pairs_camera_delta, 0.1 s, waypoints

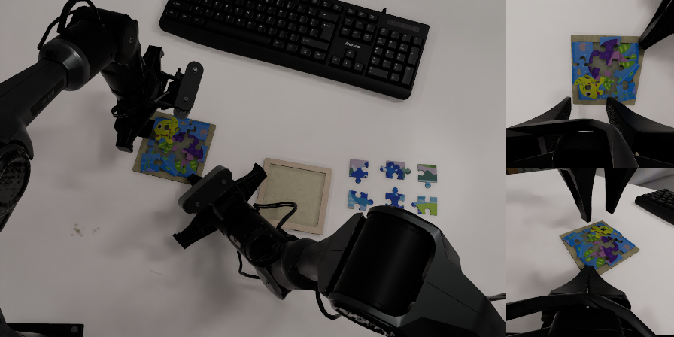R -88 23 880, -58 -44 69, 74 -64 21, 0. L -155 -79 885, 9 33 94, -24 92 -30, 49. Camera 852, -1 -33 -94

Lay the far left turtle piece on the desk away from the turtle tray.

R: position x=+0 y=+0 z=+0 | L: position x=+1 y=+6 z=+7 rotation rx=-0.9 ry=+0.0 rz=+0.3 grip=+1
